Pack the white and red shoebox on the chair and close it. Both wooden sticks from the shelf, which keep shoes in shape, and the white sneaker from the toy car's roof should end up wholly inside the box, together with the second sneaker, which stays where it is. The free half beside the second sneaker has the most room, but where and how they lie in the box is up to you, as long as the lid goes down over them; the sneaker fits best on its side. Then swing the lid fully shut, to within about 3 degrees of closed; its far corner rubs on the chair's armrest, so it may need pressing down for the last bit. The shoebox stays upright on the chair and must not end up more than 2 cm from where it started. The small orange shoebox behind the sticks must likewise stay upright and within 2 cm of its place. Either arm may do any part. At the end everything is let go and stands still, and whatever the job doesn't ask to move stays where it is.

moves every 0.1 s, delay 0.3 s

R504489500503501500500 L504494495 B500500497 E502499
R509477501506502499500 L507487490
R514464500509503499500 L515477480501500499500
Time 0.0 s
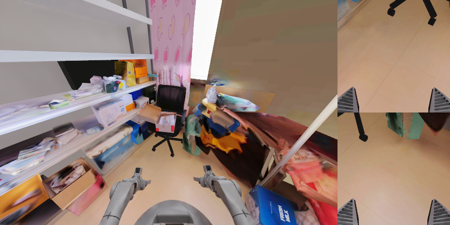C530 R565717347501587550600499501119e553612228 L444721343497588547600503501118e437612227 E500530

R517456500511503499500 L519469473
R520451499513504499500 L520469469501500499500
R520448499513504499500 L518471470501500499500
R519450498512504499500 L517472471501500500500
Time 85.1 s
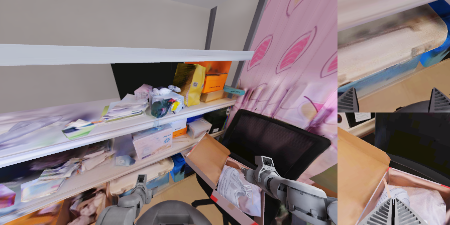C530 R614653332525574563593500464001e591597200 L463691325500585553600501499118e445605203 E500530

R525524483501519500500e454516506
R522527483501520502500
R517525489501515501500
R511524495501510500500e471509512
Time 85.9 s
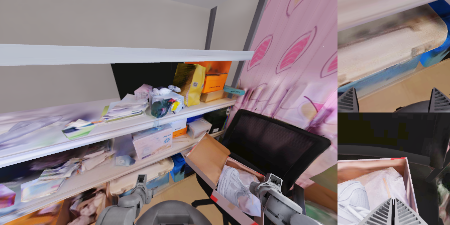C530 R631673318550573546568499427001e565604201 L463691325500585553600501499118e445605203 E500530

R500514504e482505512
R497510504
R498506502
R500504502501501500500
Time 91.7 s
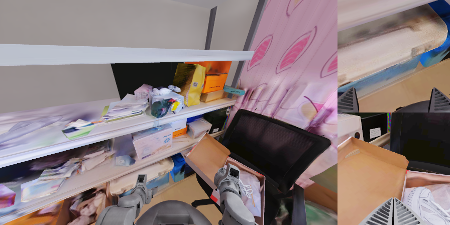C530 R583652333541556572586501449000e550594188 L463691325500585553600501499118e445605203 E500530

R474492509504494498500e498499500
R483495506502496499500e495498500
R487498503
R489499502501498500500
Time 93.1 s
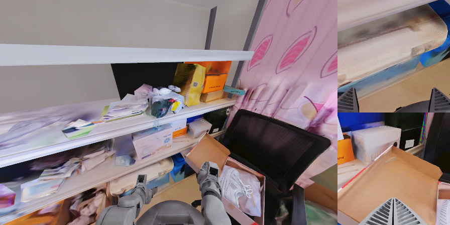C530 R558647340531547583594499465000e551593187 L463691325500585553600501499118e445605203 E500530

B496508499
B493512499
B490515499
B489517500
B488518500
B488518499
B488518499
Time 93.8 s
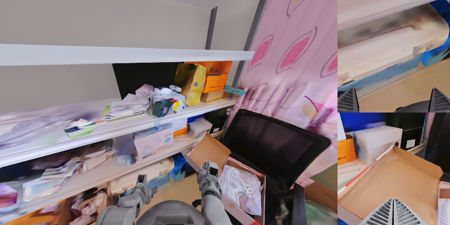C530 R560640338531547583594500465000e552586186 L465685324500585553600501499118e446599202 E500530

B488518499
B487518500
B487518500
B487517499
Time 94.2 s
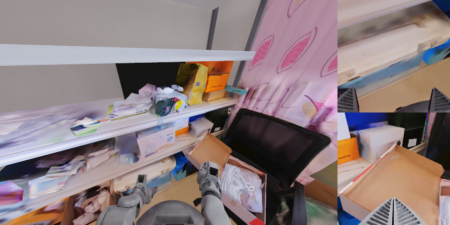C531 R557649337531547582593500465000e549596184 L463694323500585553600501498118e443608201 E500530

B488517499
B488517499
B488518499
B491514499
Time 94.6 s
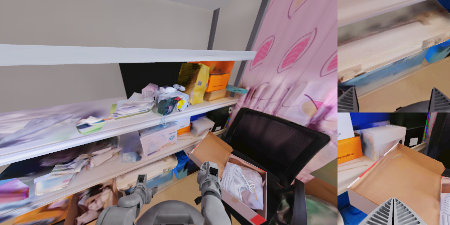C530 R564646338531547583594500465000e556592185 L469690324500585553600501499118e450604202 E500530

B494510499
B496507500
hold
hold
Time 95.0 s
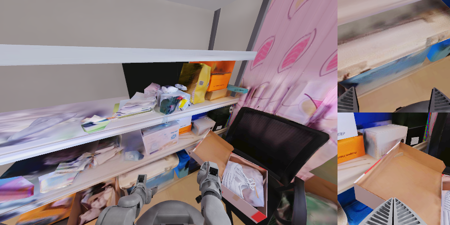C531 R558648337530547583594500467000e553594185 L463693321499585553600501501118e446607199 E500530

hold
hold
hold
R497511503501500499500
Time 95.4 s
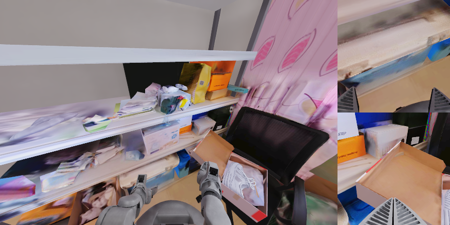C531 R559645340530547583594500466000e552591187 L464690325500585553600501500118e446604203 E500530

R493522506
R488534510503500499500
R486541513505500498500
R485547515505500498500
R484549516505501498500e483518532
R486542515505501499500e482515532
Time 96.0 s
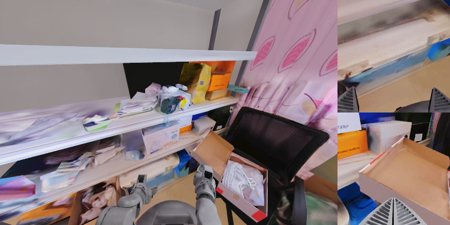C531 R555655343531544585594499466000e551595192 L464690325500585553600501500118e446604203 E500530

R488535513504501499500
R494523510
R497515508
R498509505501500500500
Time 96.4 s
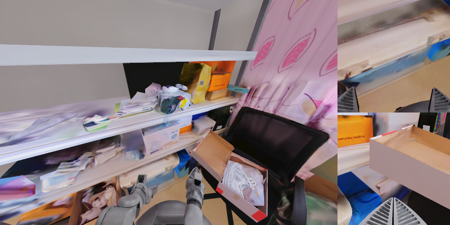C531 R548674348532537587594499466000e546601202 L464690325500585553600501500118e446604203 E500530

R499507503
R501505502
R501502501
hold
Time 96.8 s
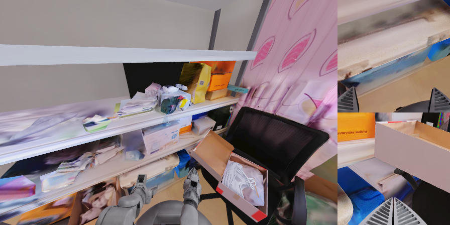C531 R546680350532535588594499466000e544603209 L464690325500585553600501500118e446604203 E500530

R501501500
R502502500
R502502500
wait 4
R506501505
R510500510
R514500517
R517500521501500500500
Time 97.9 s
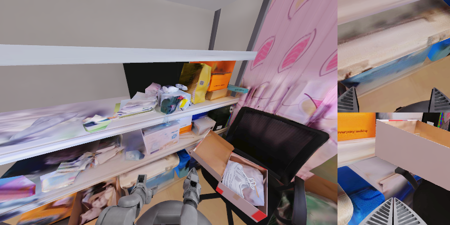C531 R546680351532535588594499466000e544604210 L464690325500585553600501500118e446604203 E500530

R520499525
R521500526
R517495520
R513490513
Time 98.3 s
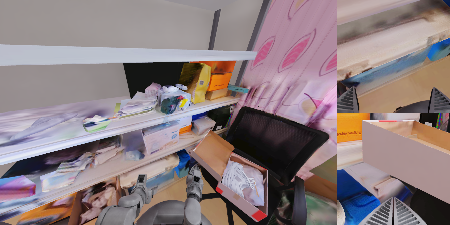C531 R553680358532534588594500465000e546606213 L464690325500585553600501500118e446604203 E500530

R509483505
R507478498500501499500
R508475492
R509473490
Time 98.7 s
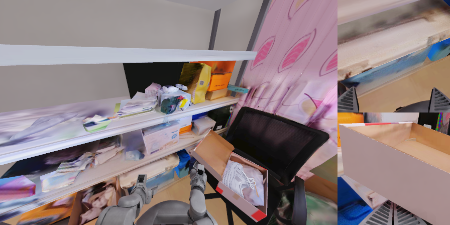C531 R559677365532534588594500466000e548608216 L464690325500585553600501500118e446604203 E500530

R512468487501501499500
R514466485
R519466481501501498500
R522466477
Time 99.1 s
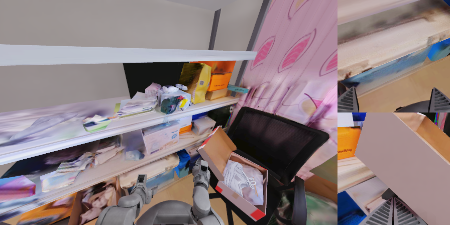C531 R562665364533533588593501464000e550606210 L464690325500585553600501500118e446604203 E500530

R524471474500501498500
R524476474501501499500e507482471
R525482473e507481472
R526485471500501499500
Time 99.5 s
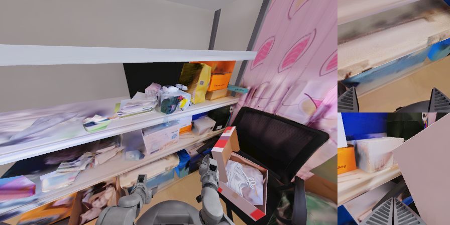C531 R570650357536530589593500463000e554601200 L464690325500585553600501500118e446604203 E500530

R529489468
R531492466500501500500
R530497466496501502500
R529503468493501503500
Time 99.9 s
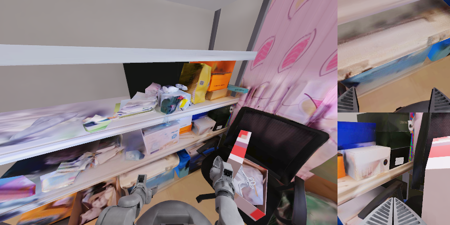C531 R582642347537528588592500461000e558594189 L464690325500585553600501500118e446604203 E500530

R529509467491501503500
R529514466490501504500
R527518468490501504500
R526521470491501503500
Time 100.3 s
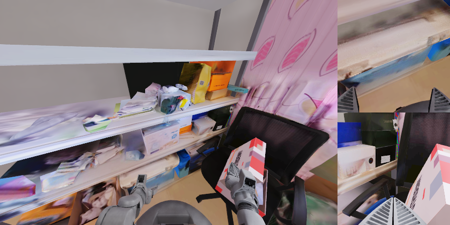C531 R596640334539533586591500459000e563585180 L464690325500585553600501500118e446604203 E500530

R526522475492501503500
R526521479492501503500
R528523481492502503500
R530524482492502504500
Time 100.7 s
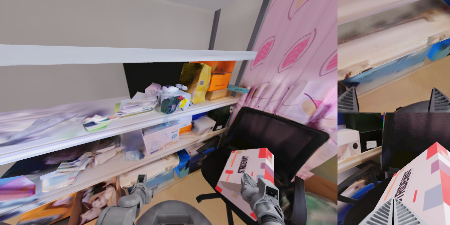C531 R609646323539545581590500456000e566578175 L464690325500585553600501500118e446604203 E500530

R526526486492501504500
R521526490493501504500
R519528495493502504500e506516513
R518530497492502504500e507520517
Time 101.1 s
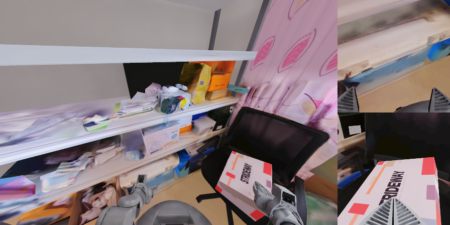C531 R622654316539554574589500453000e569578175 L464690325500585553600501500118e446604203 E500530

R514528499493501504500
R512525499494501503500
R507521498495501502500
R504517498496501501500
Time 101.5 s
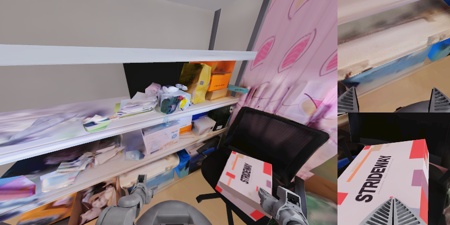C531 R630665313538564567587500451000e573583179 L464690325500585553600501500118e446604203 E500530

R502512498
R499508499
R498506499
R499504500499500501500
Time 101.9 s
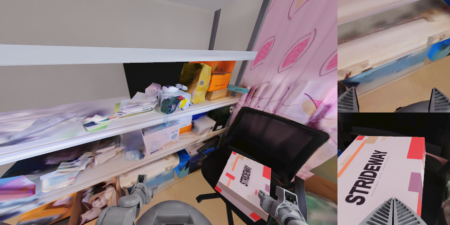C531 R633672313537568563586500449000e575588184 L464690325500585553600501500118e446604203 E500530

R499502501
R499502500
R499502499
R499502499
